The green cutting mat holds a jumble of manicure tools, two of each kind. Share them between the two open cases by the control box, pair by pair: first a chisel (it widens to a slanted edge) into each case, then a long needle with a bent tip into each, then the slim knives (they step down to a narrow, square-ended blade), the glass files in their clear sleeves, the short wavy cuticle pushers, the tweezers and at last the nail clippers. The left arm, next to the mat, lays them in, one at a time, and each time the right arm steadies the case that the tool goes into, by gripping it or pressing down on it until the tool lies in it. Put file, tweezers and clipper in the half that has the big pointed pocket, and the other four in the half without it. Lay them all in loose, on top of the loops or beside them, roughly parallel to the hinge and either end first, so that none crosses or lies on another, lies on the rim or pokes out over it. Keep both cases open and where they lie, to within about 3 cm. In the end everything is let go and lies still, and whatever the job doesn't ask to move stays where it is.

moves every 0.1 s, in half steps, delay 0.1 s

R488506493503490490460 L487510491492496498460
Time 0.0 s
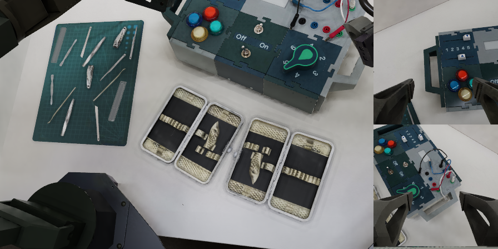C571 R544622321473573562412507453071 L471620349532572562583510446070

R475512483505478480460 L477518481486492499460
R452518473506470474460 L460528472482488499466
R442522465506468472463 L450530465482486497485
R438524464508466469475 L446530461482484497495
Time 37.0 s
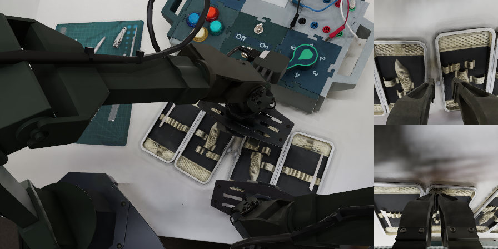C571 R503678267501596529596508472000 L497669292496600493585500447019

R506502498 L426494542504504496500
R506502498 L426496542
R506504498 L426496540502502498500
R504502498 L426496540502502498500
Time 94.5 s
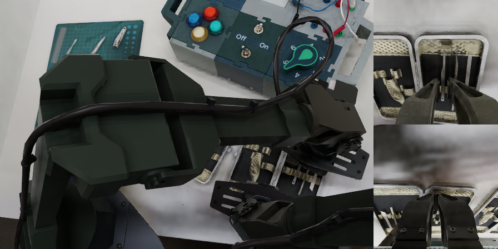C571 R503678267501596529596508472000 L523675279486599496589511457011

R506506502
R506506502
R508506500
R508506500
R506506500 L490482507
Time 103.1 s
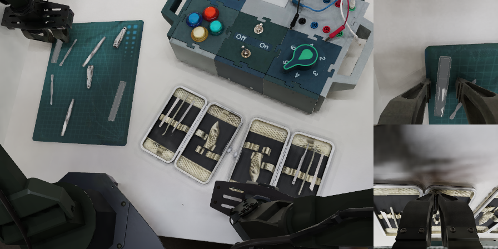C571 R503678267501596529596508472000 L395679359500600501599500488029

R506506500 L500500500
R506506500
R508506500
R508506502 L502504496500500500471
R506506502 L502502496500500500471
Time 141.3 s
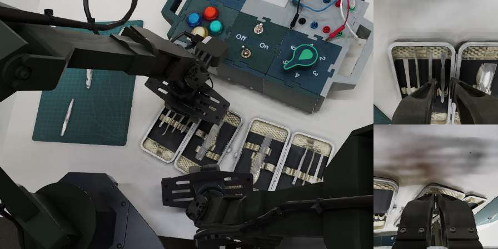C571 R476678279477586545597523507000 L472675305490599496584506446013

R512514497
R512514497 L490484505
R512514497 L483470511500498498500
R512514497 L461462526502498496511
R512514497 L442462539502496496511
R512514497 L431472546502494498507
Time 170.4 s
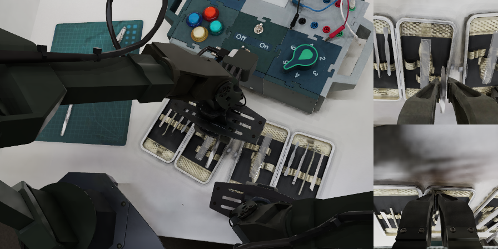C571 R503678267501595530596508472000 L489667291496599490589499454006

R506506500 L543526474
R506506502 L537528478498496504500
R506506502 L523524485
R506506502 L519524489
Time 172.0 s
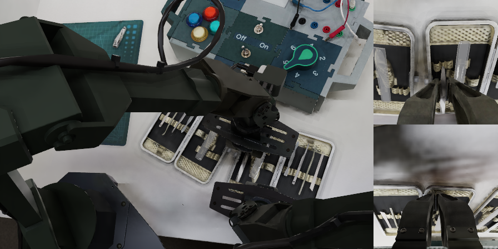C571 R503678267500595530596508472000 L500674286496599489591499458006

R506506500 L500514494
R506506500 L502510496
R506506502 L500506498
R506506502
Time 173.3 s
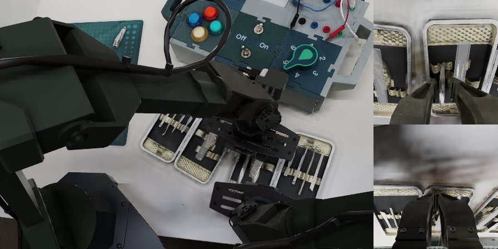C571 R503678267500595530596508472000 L500675285495599489590500457015

R506506502
R506506500 L488484503500498502500
R506506500 L480470505500496502500
R506506502 L459460512500496500511
R506506502 L437460520500494500511
R506506502 L421470527500494498507
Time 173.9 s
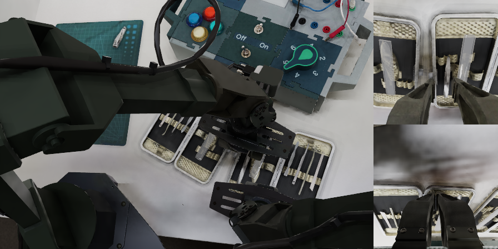C571 R503678267500595530596508472000 L496671286494599489591501459022

R506506500 L415482525
R506506500 L415490525502496500500
R506506502 L415494523
R506506500 L415498523500496500500
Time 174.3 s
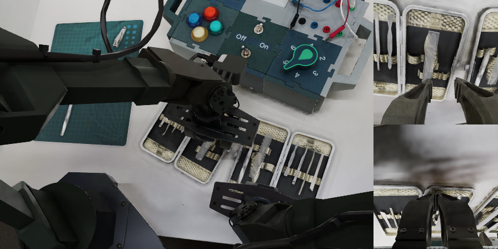C571 R503678267500595530596508472000 L483668290495599489592500461025

R506506500 L415498523
R506506502 L415498523500494500500
R506506502 L415498523
R506506502 L413500519500496500500
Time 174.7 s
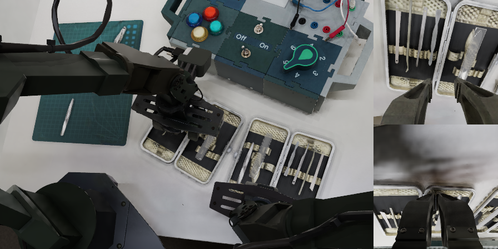C571 R503678267500595530596508472000 L467668295495599489593500463025

R506506500 L415500519500494500500
R506506500 L415500519500494500500
R506506502 L415500519
R502496502 L415500517500496500500
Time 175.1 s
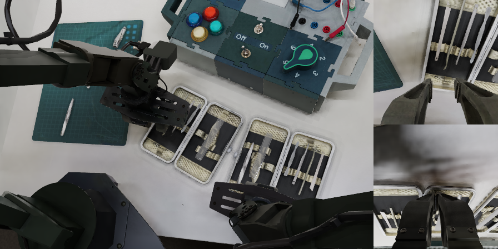C571 R503678267500595530596508472000 L455668299496599489594500465025

R500484506 L415500517500494500500
R500466502 L415500517498494500500
R496448498 L417500517498494500500
R484446503502496504500 L417500517
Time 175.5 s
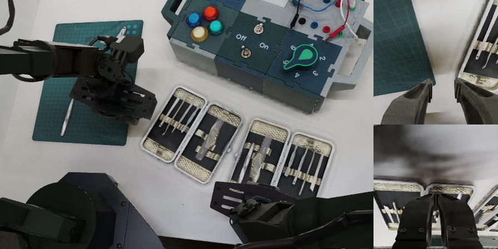C571 R504674267503595530596506472000 L439668304496599489595500467025

R474452507504492508500 L419500517500496500500
R449462517507488510500 L419500523500494500500
R431472526509484510500 L419502523
R426482530511484509500 L423502520500494500500
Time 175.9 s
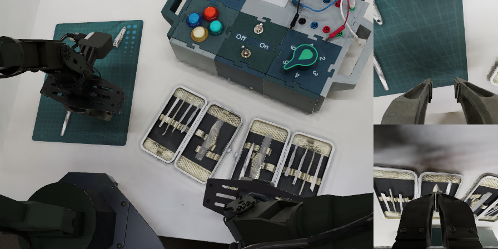C571 R498668269497594533597510479000 L425668307497599490595500470025

R432492530510486507500 L427502518
R438496530510486507500 L435504516498494500500
R442496529510486507500 L441504515
R459494520506490506500 L462504508
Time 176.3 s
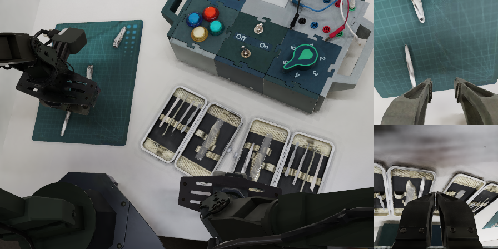C571 R488668272491592537598514487000 L415668310497599490596500472025

R463494520506490506500 L466506508500496500500
R463496520506490508500 L466508508
R467498518506492506500 L470506508
R471498516506492506500 L472508506
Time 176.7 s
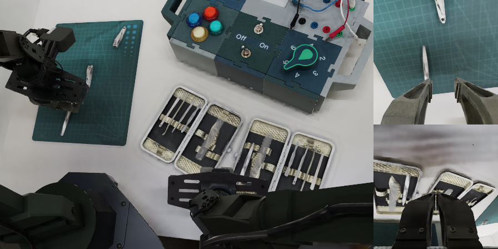C571 R483668275487591540598517495000 L409669312497599489596500473025

R473500514506492506500 L476510505500498500500
R475500513506492506500 L476510505
R481498511504496506500 L482506505
R480498509504496506500 L484506505500498500500
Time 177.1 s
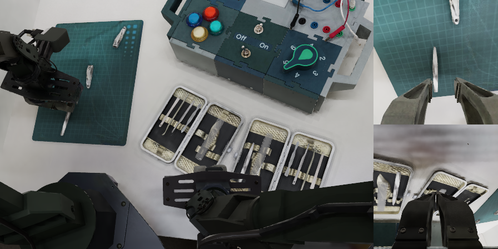C571 R480669276483589542598519500000 L406670313497599489597500474025

R481502511506494506500 L484510503500496498500
R480502509506494506500 L484510503
R484504509504496504500 L486510501
R486504507 L490510503
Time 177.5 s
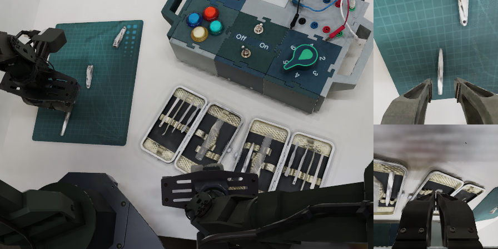C571 R479670277480587544598521504000 L404672313497599489597500475025

R488500505 L492508502
R490496505 L494504500
R490494505 L494502498
R490494505 L494500498
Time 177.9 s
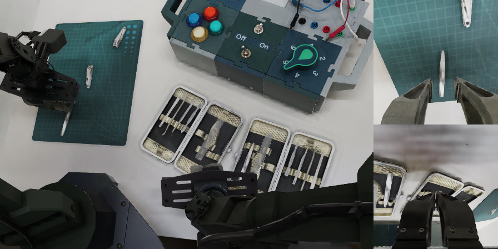C571 R478671277480587544598520505000 L404673314497599489597500475025

R490494505 L494500498
R492496504 L496502498
R496498502
hold
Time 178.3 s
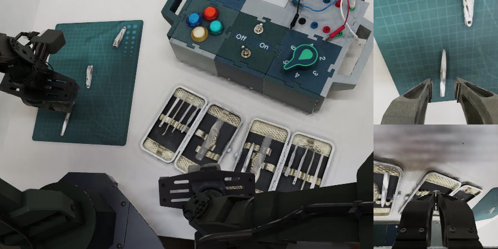C571 R477670278479587544598521505000 L403673313497599489597500476025

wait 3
L498504498
L498510494
L500512492
L501512488
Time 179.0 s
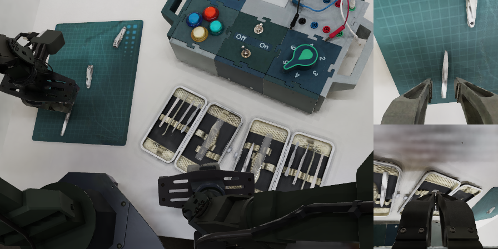C571 R477670278479587545598522505000 L403674314497599490597500476025

L503516484
L503514482
L505516480
L507516478
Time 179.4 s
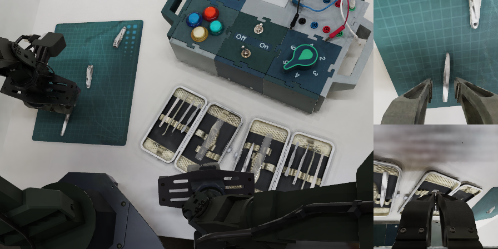C571 R477670278479587545598522505000 L403675313497600491597501476025

L507516480
L507516480
L507516480
L507514480
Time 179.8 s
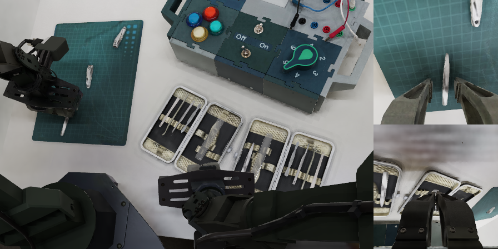C571 R477670278479587545598522505000 L403678312497600491597501475025

L507516480
L509516479
L500500500500500500500
L500500500
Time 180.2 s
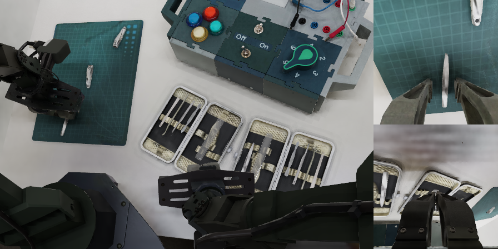C571 R477670278479587545598522505000 L403679312497600492597501475026

L502502496
L502502494
L502502496500500500474
L502502496500500500474
L502502494498500500487
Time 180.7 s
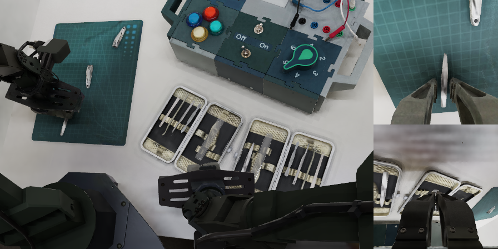C571 R477670278479587545598522505000 L403679312497600492597501475007

L502502494498500500494
L502502494498500500494
L502502494498500500494
L502482494498500500507
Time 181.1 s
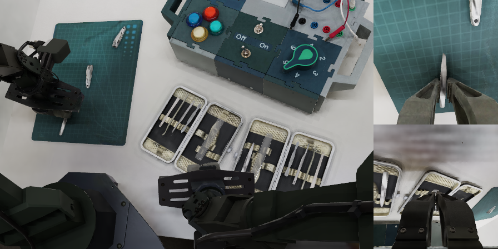C571 R477670278479587545598522505000 L403679312497600492597501475007

L502462496
L502442498
L502434500
L502454500
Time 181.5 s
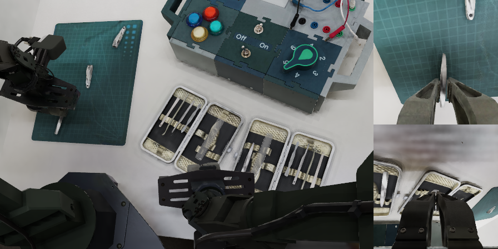C571 R477670278479587545598522505000 L403671311497599490597501475007

L502476500
L500488502
L500492502
L500494502
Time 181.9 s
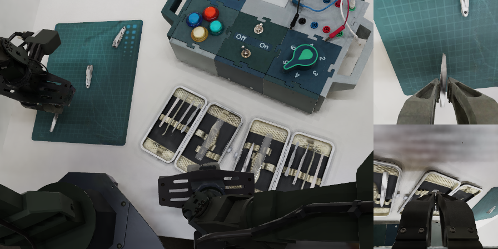C571 R477670278479587545598522505000 L403669311497600491597501475007

hold
hold
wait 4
R498510502 L520500495500502500500
R498520504 L537500490500504500500
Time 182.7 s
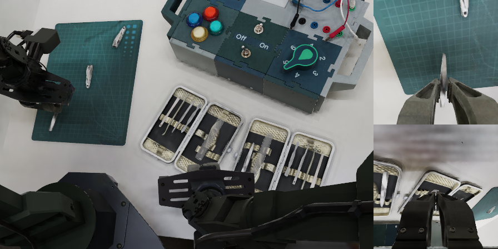C571 R477671278479587545598522505000 L403668311497600491597501475007

R498526506 L559500489500506502500
R498528504 L575500488500508502500
R498526504 L581500485498510502500
R498524502 L581502483498508502500
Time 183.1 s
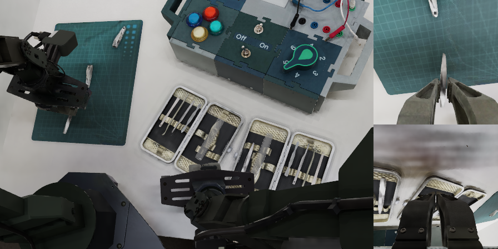C571 R477675278479587545598522504000 L413668309496599491596502472007

R498520500 L579502483498508502500
R498518500 L579502483500508502500
R502514498 L579500483500508502500
R504512498 L581502483498508502500
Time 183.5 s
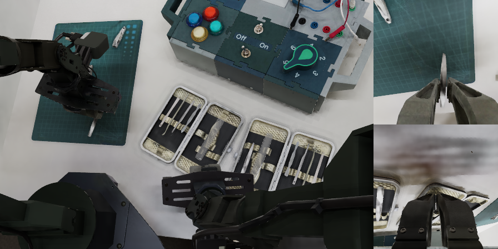C571 R476678279479587545597522504000 L427668307494599490595503468007

R508516496 L581502481498508500500
R512518495 L581502479498508500500
R512518493 L579502479498508502500
R512516495 L579502479498508502500
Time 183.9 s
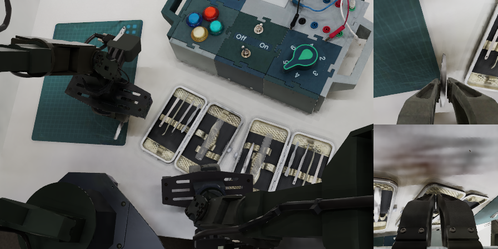C571 R476678279477586545597523504000 L441668304493599490593503464007

R512516493 L581502481498508502500
R512516493 L581502485498508502500
R512516493 L583504487498508502500
R512516493 L583504487498508502500
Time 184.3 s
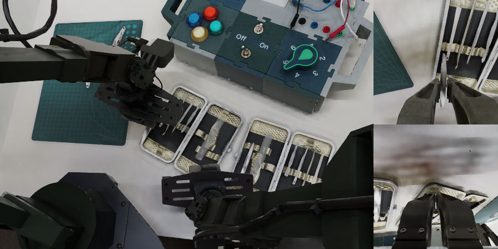C571 R476678279477586546597523504000 L457668300491599489591504459007

R512516493 L583504487498508502500
R512516495 L583504487498508502500
R512516495 L579504487498508502500
R512516493 L573504488498506502500
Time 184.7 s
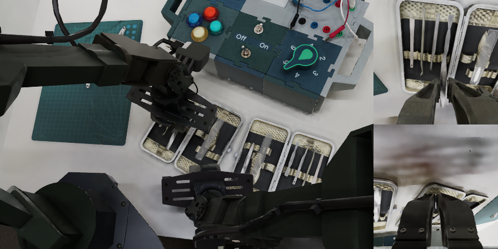C571 R476678279477586546597523504000 L470668297490599489589504455007

R512516493 L567508488498506502500
R512516495 L562512490498506502500
R512516493 L542510494
R512516495 L536512496500504500500
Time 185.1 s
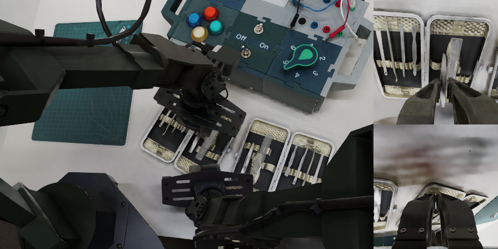C571 R476678279477586546597523504000 L479669295488599488587504452007

R512516495 L536516496500504500500
R512516493 L532512496
R512516493 L530514496500504502500
R512516495 L526516499500504502500
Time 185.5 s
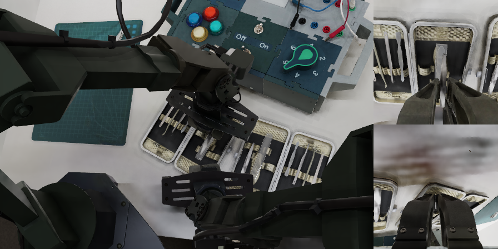C571 R476678279477586546597523504000 L484671294488598488586504450007

R512516495 L524516499500506500500
R512516495 L518510499
R512516493 L516512499
R512516493 L516514499500504500500
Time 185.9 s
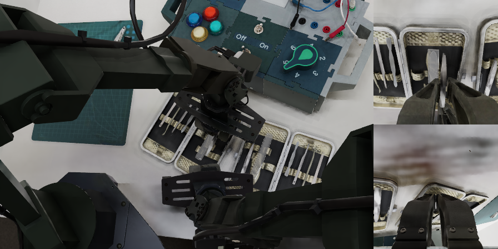C571 R476678279477586546597523504000 L486672294487598487585505448007

R512516495 L518516499
R512516495 L516514499
R512516495 L514514499
R512516493 L512510501
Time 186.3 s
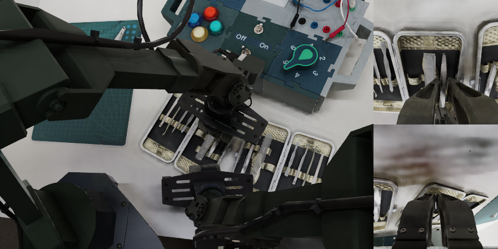C571 R476678279477586546597523504000 L487674294486598487585505447007

R512516493 L510508501
R512516493 L508504500
R512516495 L510504501
R512516495 L508504502
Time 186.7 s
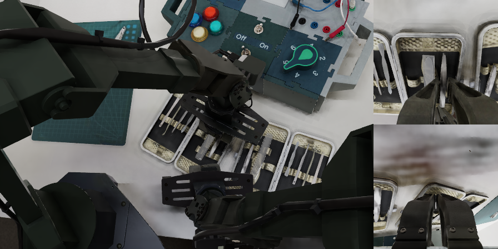C571 R476678279477586546597523504000 L487675294487598487585505447007

R512516495 L508502500
R512516493 L506500500
R512516493
R512516495
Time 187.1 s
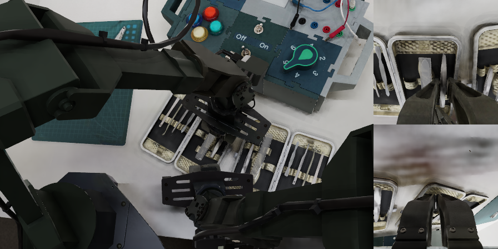C571 R476678279477586546597523504000 L488675294487598488584505446007

R512516495
R512516495
R512516493 L498502500500500502514
R512516493 L500500500500500500508
R512516495
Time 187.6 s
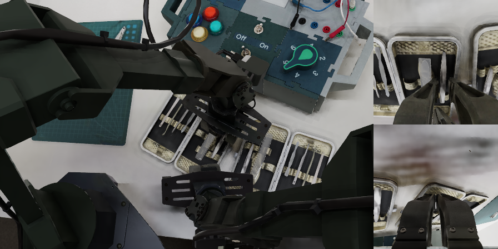C571 R476678279477586546597523504000 L488675294487598488584505446014

R512516495
R512516493
R512516493
R512516495
R512516493 L490484503498496500500
R512516495 L480468505498494500500
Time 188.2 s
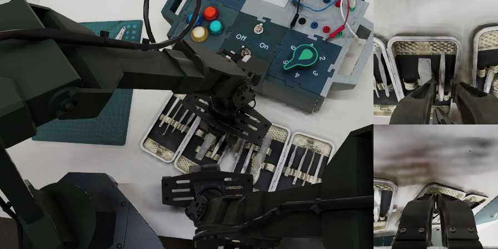C571 R476678279477586546597523504000 L488675294487598488584505447015

R512516493 L459460514498492500514
R512516495 L435462522498488498514
R512516495 L419474525496488498508
R512516495 L417484527496486500500
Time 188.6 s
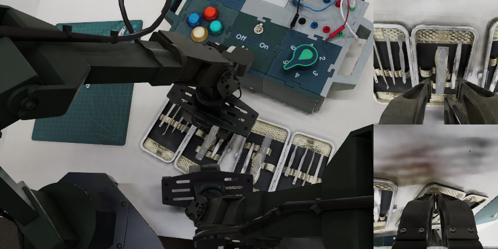C571 R476678279477586546597523504000 L479669297488598485587503451028

R512516495 L417492527496488500500
R512516493 L415496527496488500500
R512516493 L418496529498488500500
R512516495 L418498531498488500500
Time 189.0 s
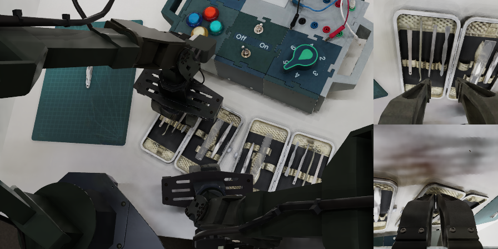C571 R476678279477586546597523504000 L467668301489598482590502456028

R512516493 L420498533498490500500
R512516495 L420498535498488500500
R512516495 L422498537496488500500
R512516495 L422498539496488500500
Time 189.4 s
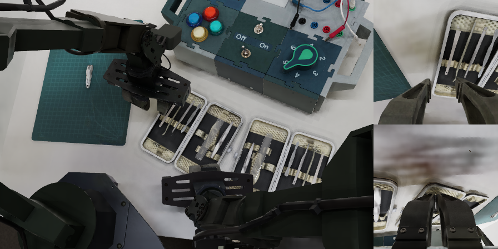C571 R476678279477586546597523504000 L454668308491598480593501462028

R512516493 L426498542496488500500
R512516493 L426500544496488500500
R512516495 L429502548496490500500
R512518495 L429502548496490500500
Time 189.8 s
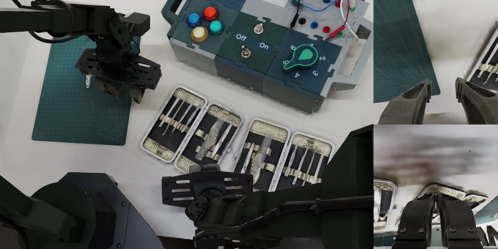C571 R476678279477586546597523504000 L442668315492597478595500468028

R512516495 L429502550496488500500
R512516493 L431500552496488500500
R512516493 L435500552496488500500
R512516493 L441500547496490500500
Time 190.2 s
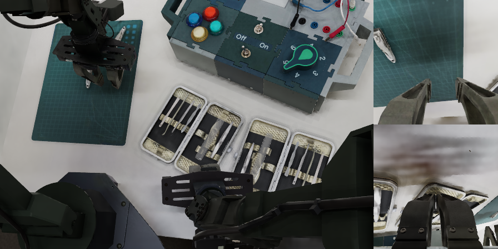C571 R476678279477586546597523504000 L430668324494597475597500475028

R512516493 L446502543496490500500
R512518495 L452504541496490500500
R512516493 L466502528498492502500
R512516493 L469504524498492502500
